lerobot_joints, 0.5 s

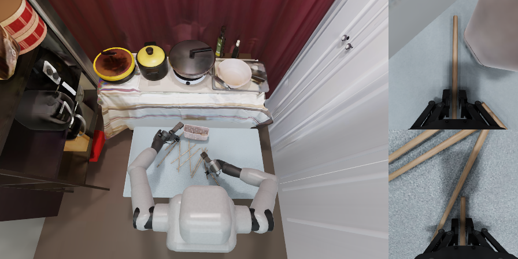R joints 42 31 -91 -90 103 47 -51, 282 -92 10, 4 3 -100, 56 -83 -1, 10. L joints -53 22 88 -39 -56 26 -20, 554 167 13, 33 -29 -90, -67 -75 0, 12. Camera 55 46 1390, 38 -1 -92, 2 -100 2
{"right_j1.pos": 42.2, "right_j2.pos": 30.9, "right_j3.pos": -91.1, "right_j4.pos": -90.0, "right_j5.pos": 103.0, "right_j6.pos": 47.5, "right_j7.pos": -51.1, "right_grip.pos": 14, "left_j1.pos": -53.2, "left_j2.pos": 22.0, "left_j3.pos": 88.1, "left_j4.pos": -39.0, "left_j5.pos": -55.6, "left_j6.pos": 26.1, "left_j7.pos": -20.0, "left_grip.pos": 17}

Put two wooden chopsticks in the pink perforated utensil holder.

{"right_j1.pos": 41.9, "right_j2.pos": 31.0, "right_j3.pos": -91.6, "right_j4.pos": -89.8, "right_j5.pos": 101.4, "right_j6.pos": 46.6, "right_j7.pos": -50.3, "right_grip.pos": 0, "left_j1.pos": -52.9, "left_j2.pos": 21.7, "left_j3.pos": 88.2, "left_j4.pos": -38.5, "left_j5.pos": -55.5, "left_j6.pos": 25.6, "left_j7.pos": -19.9, "left_grip.pos": 0}
